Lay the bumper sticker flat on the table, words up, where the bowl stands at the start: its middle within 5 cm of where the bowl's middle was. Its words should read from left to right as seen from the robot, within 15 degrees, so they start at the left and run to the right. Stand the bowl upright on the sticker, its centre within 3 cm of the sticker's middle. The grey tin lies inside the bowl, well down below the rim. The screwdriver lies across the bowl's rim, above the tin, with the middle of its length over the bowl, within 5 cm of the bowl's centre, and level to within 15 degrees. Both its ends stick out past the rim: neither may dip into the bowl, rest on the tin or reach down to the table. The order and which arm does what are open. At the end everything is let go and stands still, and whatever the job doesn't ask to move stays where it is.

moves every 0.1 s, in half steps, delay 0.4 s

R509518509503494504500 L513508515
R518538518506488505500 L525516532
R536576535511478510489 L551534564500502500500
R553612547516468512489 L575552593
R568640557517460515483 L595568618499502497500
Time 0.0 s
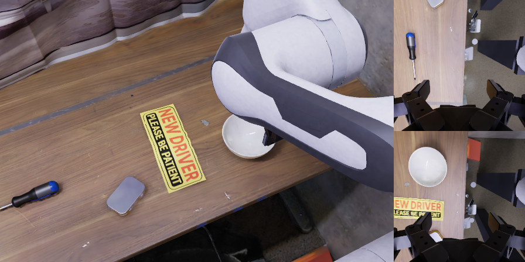C557 R528649351501600498543498410085e577563245 L414649298500600499544499410085e464562193

R576654558519456516492 L602578630497504496500
R577658561521454517485 L603582637
R576658563521454517492 L603582642
R569650559520456514487 L602582644497502496500
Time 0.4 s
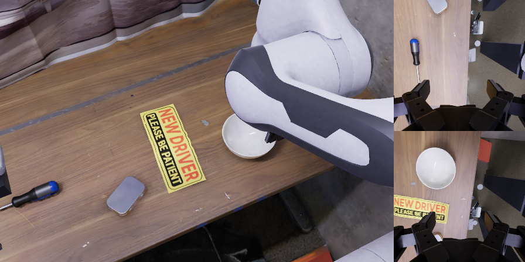C557 R532658357496600504552506415073e578562248 L420652305499600500543501410085e463561197

R559642557518458513493 L604582645
R542616547515466510493 L606582645
R535590539512474503500 L604582645497502496500
R522554528507482499500 L601582646
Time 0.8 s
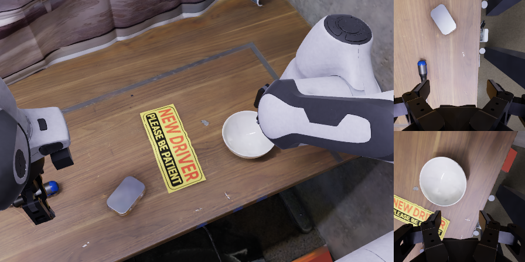C557 R543679366484598513567521429056e578558261 L434662322498600500540501409085e458556212

R509524522505490498500 L601584647497502496500
R501508516504494497500 L601584647497502496500
R499502511 L601586647
R499502506 L602588648499502497500
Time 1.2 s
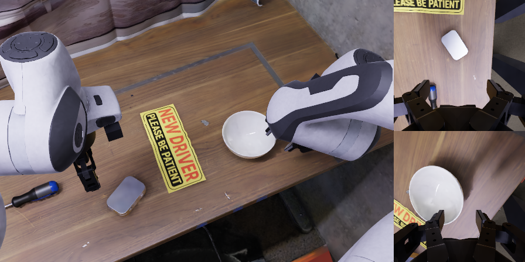C557 R550696371474595517575531442048e578557281 L449671341499600501539501408085e453556233

R500502504 L604588649
L600584643501502498500
L595580636
L571566611498502499500
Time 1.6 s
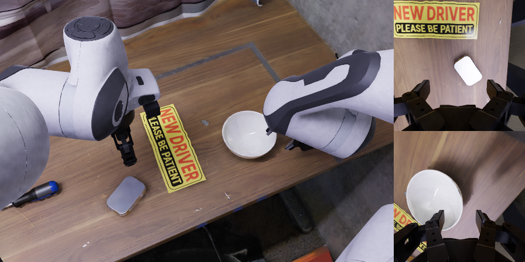C557 R551698373475595517578530445048e577557286 L463681359499600500537500407085e449562255

L551554588
L524536558
L507520537
L500510520
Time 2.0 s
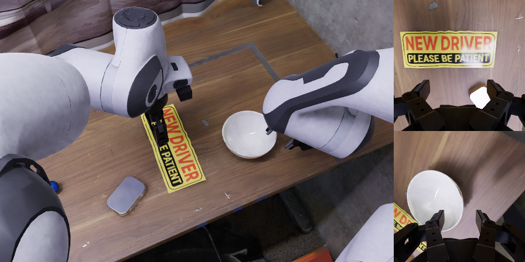C557 R551698374475595517578531445048e577557286 L478691376501600501535501406085e449572273

L497506512497498505500
L497506505497498505500
L498508504
L501508503
